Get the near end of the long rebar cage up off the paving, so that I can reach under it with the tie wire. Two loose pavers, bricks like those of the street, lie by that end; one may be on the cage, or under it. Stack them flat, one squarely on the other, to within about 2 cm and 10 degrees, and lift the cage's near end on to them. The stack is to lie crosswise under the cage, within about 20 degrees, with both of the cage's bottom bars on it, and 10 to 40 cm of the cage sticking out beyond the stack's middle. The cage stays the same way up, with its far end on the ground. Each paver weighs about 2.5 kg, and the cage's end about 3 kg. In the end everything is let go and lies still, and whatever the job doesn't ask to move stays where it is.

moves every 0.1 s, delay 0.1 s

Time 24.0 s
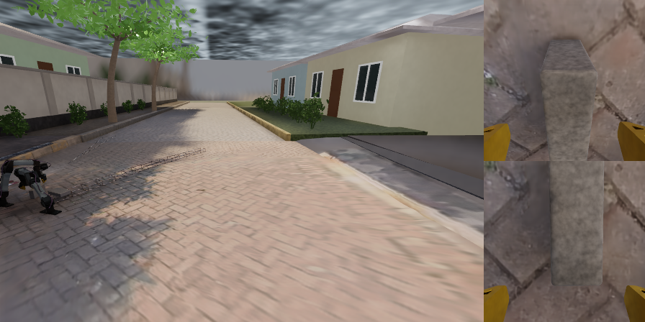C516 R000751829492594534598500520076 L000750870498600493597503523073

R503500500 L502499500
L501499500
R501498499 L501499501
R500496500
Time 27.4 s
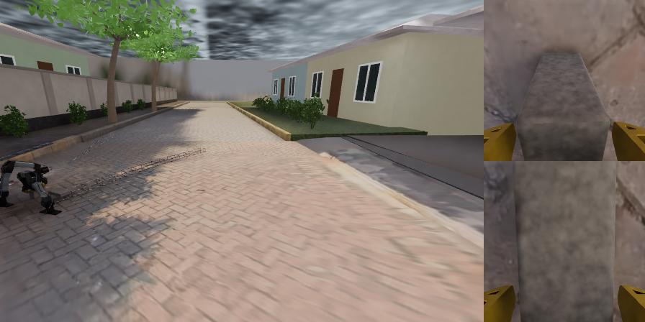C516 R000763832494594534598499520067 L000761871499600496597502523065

R501503502 L500505493
R500503502 L500504494
R500503502499500500460 L500503496498500501460
R500503500499500500460 L500501498499500501460
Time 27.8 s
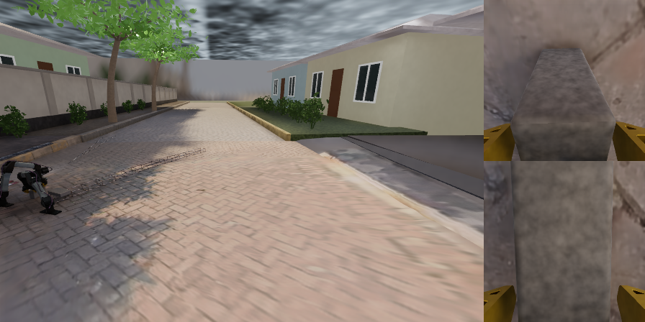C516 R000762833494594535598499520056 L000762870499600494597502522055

R500505499499500499460 L500501498499500500460
R501505499499500499460 L500501498499500500460
R501505499499500499460 L500501498499500500460
R501505499499500499460 L499501498499500501460
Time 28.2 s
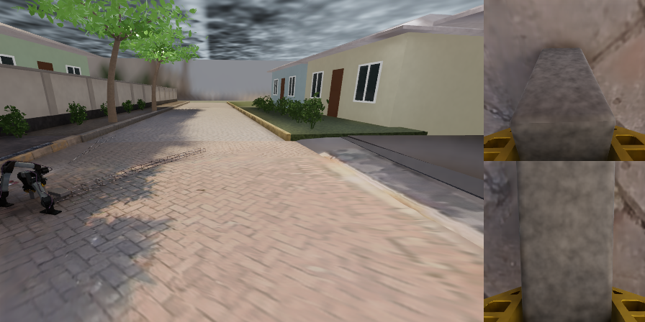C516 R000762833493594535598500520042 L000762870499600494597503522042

R501505499
R501505499
R498495500501500501490 L501494504503500500490
R495486501503500503490 L502488510506500499490
R492477502504500505490 L503482514509500498490
R490468503506500507490 L504476519512500497490
R490461502507500509490 L504471520513499496490
R490455501508499509490 L504466522515499496490
R493449500507499508490 L503459520515499496490
R496442500507500508490 L502452518514499496490
R493434501508499510490 L503445519514499496490
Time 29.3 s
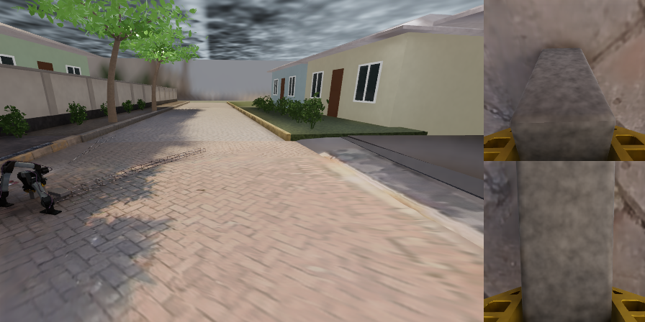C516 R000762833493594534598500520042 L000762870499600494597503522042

R492428502509499511490 L503439520515499496490
R492431507511496512490 L504442524517497495490
R492437512512494513490 L506449527517494495490
R496443515513490512490 L508454528517491494490
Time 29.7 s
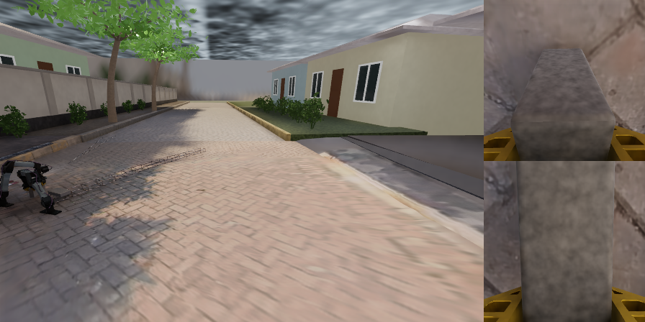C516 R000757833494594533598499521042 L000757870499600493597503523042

R501443517513487512490 L511454530517488493490
R508443520513482511490 L516454532516484492490
R514444522513479510490 L519456532514481492490
R519446524513477510490 L522458532513480491490
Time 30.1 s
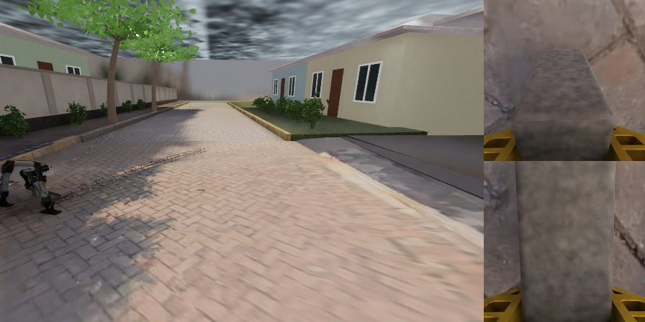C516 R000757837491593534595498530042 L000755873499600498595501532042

R522447524513476509490 L523460530512478491490
R513446517512479509490 L518460525511482492490
R514446518513480509490 L518458525511482492490
R516447520513480509490 L519457525512482491490
